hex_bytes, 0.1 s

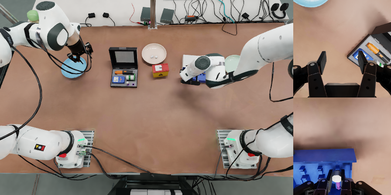R 280 908 495, 5 94 33, -99 0 15, 20. L -397 709 498, 0 100 0, 79 0 61, 61. Camera 940, -3 95 32, 100 3 0

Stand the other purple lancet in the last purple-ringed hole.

7F584E7407EA7D888CFFF80080080080080080051A
